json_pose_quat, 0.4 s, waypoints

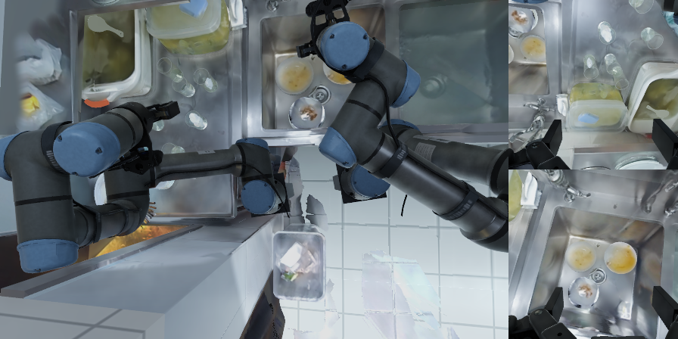R 377 -101 798, 47 0 -88, 2 -100 2, 88. L 255 334 940, 46 9 -89, 1 99 10, 88. Camera 13 -7 1575, 8 19 -98, -16 -97 -20
{"right": {"position": [0.377, -0.101, 0.798], "rotation": [0.005, 0.970, 0.014, 0.242], "gripper": 0.088}, "left": {"position": [0.255, 0.334, 0.940], "rotation": [0.235, 0.015, 0.971, 0.048], "gripper": 0.088}}

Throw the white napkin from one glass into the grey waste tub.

{"left": {"position": [0.253, 0.414, 0.955], "rotation": [0.234, 0.018, 0.970, 0.069]}}
